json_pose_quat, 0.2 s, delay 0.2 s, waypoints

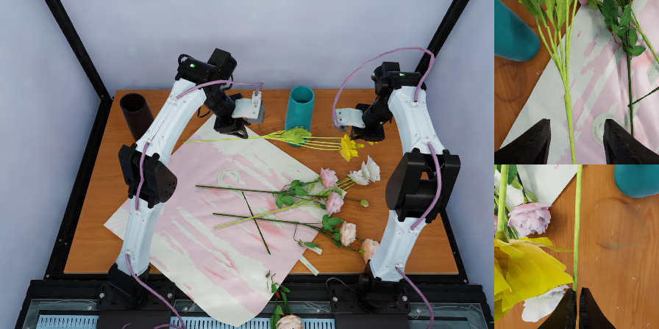R 409 -290 184, 15 22 -96, 99 1 16, 2. L 401 21 227, 2 -51 -86, -98 16 -12, 36. Camera -173 -5 959, 53 2 -85, 2 -100 -2
{"right": {"position": [0.409, -0.290, 0.184], "rotation": [0.022, -0.689, -0.712, -0.133], "gripper": 0.002}, "left": {"position": [0.401, 0.021, 0.227], "rotation": [0.161, 0.611, -0.746, 0.210], "gripper": 0.036}}

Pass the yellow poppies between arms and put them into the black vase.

{"right": {"position": [0.409, -0.290, 0.185], "rotation": [0.025, -0.689, -0.712, -0.133], "gripper": 0.000}, "left": {"position": [0.412, 0.021, 0.203], "rotation": [0.143, 0.624, -0.742, 0.200]}}
